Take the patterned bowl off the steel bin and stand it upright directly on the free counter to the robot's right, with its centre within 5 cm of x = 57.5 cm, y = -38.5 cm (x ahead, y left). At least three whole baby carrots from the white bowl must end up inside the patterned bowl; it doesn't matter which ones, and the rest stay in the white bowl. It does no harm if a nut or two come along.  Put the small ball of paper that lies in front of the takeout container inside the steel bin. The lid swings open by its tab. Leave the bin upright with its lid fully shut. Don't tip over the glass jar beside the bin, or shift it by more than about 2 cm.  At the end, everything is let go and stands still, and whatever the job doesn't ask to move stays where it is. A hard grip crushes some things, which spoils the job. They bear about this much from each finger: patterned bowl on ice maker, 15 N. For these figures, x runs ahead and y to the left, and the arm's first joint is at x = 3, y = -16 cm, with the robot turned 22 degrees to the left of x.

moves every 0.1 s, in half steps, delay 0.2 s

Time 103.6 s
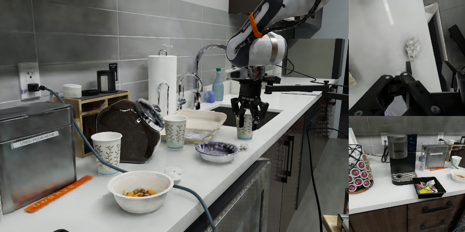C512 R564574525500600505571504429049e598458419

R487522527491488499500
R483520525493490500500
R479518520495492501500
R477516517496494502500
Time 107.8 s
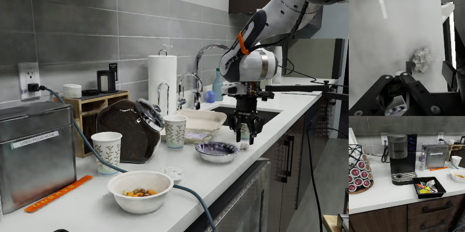C512 R563589528500600499575499434049e591466429

R499534518
R499528518
R499522518
R499518518
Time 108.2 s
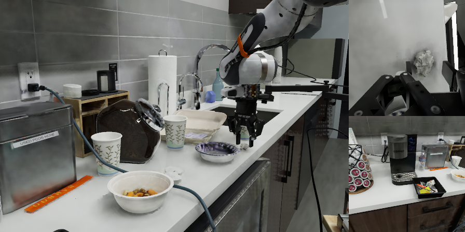C512 R562591528500600499575499434049e590467429

R499516518
R499516518
R498514515
R497510512
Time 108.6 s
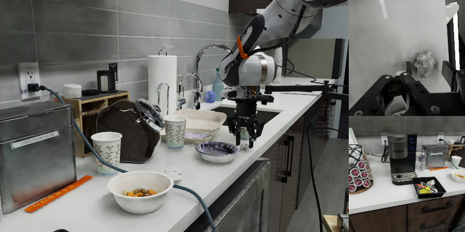C512 R563592528500600499575500434049e590467430

R497504510
R496500507
R498498503
hold
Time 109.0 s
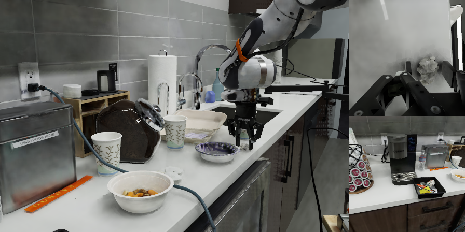C512 R562594530500600500575500434049e589468431

hold
hold
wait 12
R501498498500500500460
R501498498500500500460
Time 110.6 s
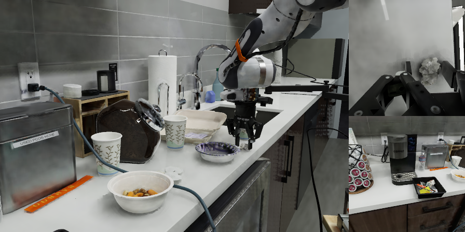C512 R562593530500600500575500434049e589469431

R501498498500500500460
R501498498500500500464
R501498498500500500474
R501498498500500500480
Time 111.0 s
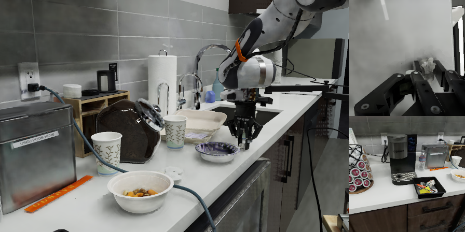C512 R562593530500600500575500434020e589468431

R501498498500500500480
R501498498500500500480
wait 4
R501472498
R501446498
R499404497502506501490
R499372497502510501490
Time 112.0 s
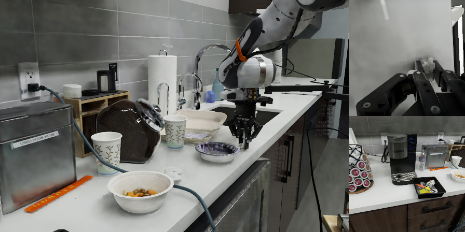C512 R562592530499600500575500434020e590467430

R494354494502524501490
R487350490502534501490
R480368486501544503490
R478388485501550503490
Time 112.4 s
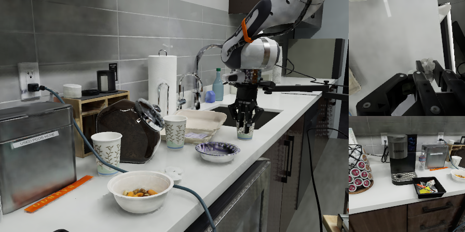C512 R561572529496600499570503428020e595461424

R478408485501552503490
R479420488502554501490
R481426489502554501490
R481426489501556503490
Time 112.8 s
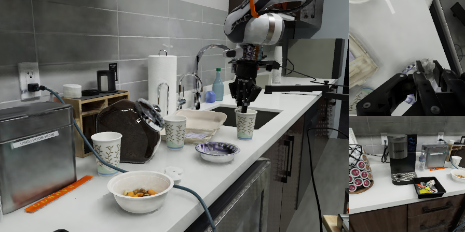C512 R557556526491600500551505414020e601456417

R479424488502556504490
R481422489502556504490
R480424486502554504490
R482426487501554503490
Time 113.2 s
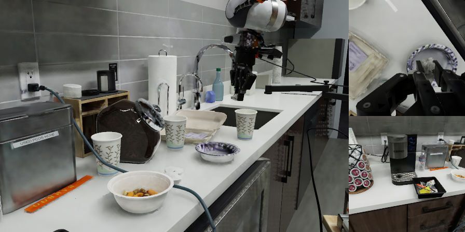C512 R553544523487599503526506404020e605453413

R487444490501544503490
R491460495500534500490
R497482501502522497490
R500496504503514495490
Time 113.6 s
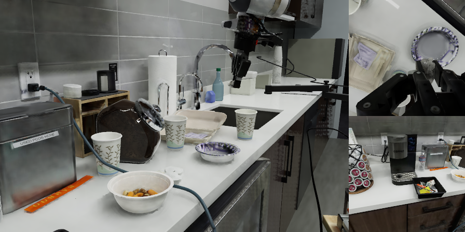C512 R550534521483598505505506400020e608451409

R500502507501510494490
R500504507501508494490
R500504507503506495490
R502504508503506495490
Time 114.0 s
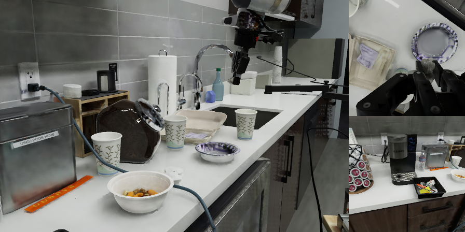C512 R550533521483598506501506400020e609451408

R499502509503504495490
R499502509
R498502508
R498502508
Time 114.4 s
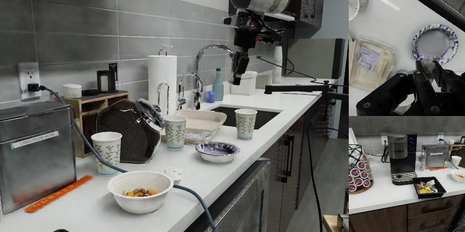C512 R551533520486599506500506400020e609451408

R498502508
R498502508
R498502508
R499502506
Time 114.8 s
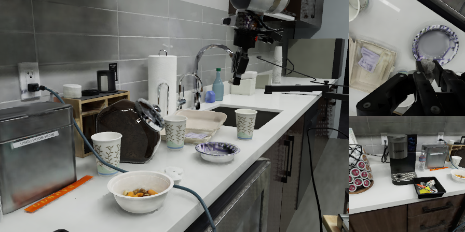C512 R551533521486599507499507400020e609451408

R500500504
hold
hold
hold
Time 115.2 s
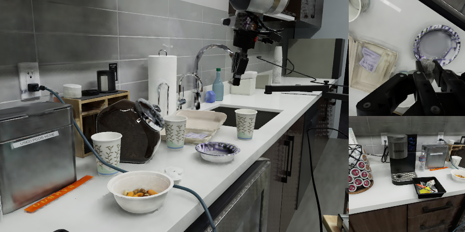C512 R550533521486599507499507400020e609451408

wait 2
R496500500e497500501
R485502498500502500490e495500501
R470504496503506499490e491502499
R448506493505508499490e487502499
R427506490508512498490e483502497
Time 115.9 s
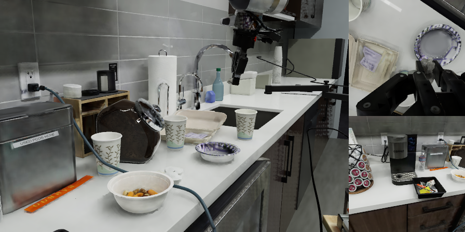C512 R549533522486599508499508400020e608451408

R408508484513514498490e479502497
R390508478514518499490e477504496
R373508468517518503490e473504494
R361510457518520506490e473504491
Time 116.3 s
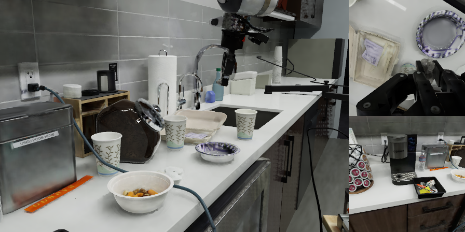C512 R536534520488598515493514401020e605452408

R350508444517520510490e471504490
R342508430517520514490e472504488
R335508414515518518490e471504486
R332508399515518522490e472504484
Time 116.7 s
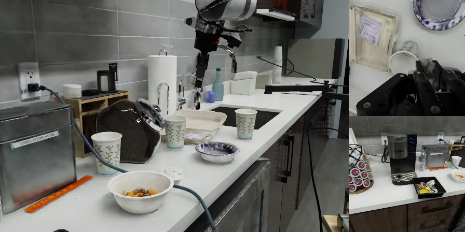C512 R512534513486596526483523404020e600453406

R330506383513516526490e473504482
R331504368508514530490e474504481
R336504352504512533490e475504479
R345502341502510533490e476504477
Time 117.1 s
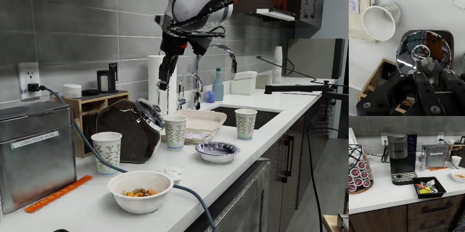C512 R483534496476591535473528408020e594454404

R356502334498508536490e479504476
R369502327493506535490e481504477
R384502325490504533490e482504478
R401502327486504531490e485502478
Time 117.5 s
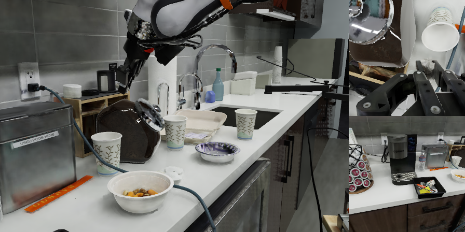C512 R457532470460584536465523409020e590455400

R418500335486502529490e489502480
R433502348485502526490e490502481
R451502365485500522490e493500484
R464504389486500517490e496500486
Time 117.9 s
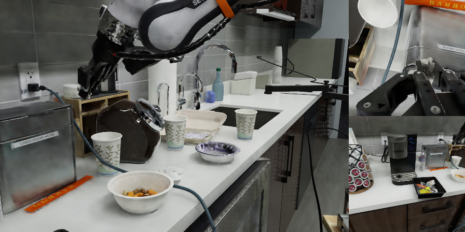C512 R440531442446578531463511408020e586455397

R479506416489500512490e499500490
R493506448492502507490e501498494
R502508476494502503490e504498498
R508508493
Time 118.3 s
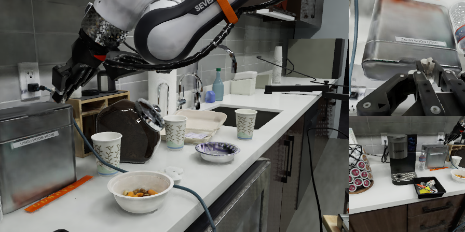C512 R434530426440576526463502407020e585456395

R512508500
R511510502
R511510502
R511508502
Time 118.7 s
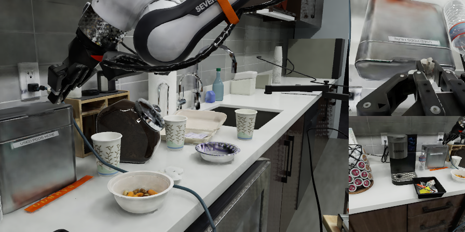C512 R434530425439575525463501407020e585456394

R510504503
R508500502
R506498501
R505496499
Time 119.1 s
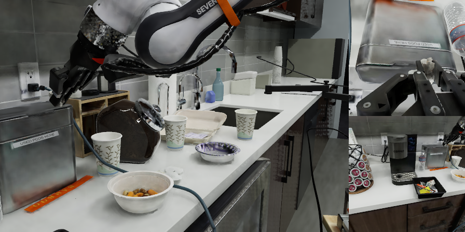C512 R434532426440576525463501407019e585456394

R505496496
R505496496
R505496496
R504498498
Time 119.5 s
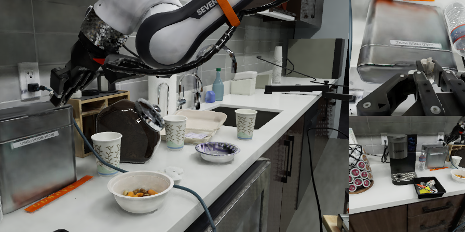C512 R435532425439576525463500407019e585456394

hold
hold
hold
hold
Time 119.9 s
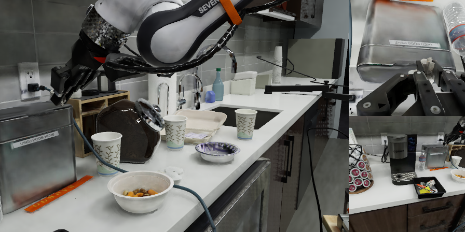C512 R435531425439576525463500407019e585456394

R489520507502498501490
R480540514
R467562520502496504490
R454580527502494504490
R445588531504492505490
R442588533506490506490
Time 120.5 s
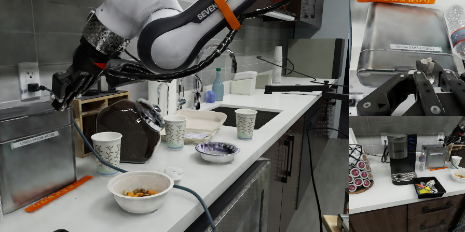C512 R434537426439576524463499407019e582457395

R437568533507492504490
R435548532507492504490
R435522529508494502490
R436504528507494504490
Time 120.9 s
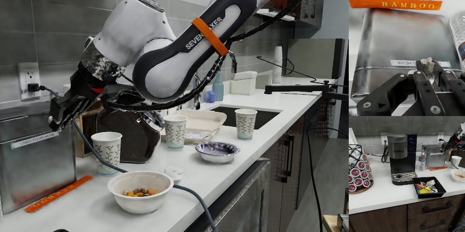C512 R429549431438575522464498407019e575462398

R448480518507494504490
R461466512506496501490
R471456506504496500490
R479452504
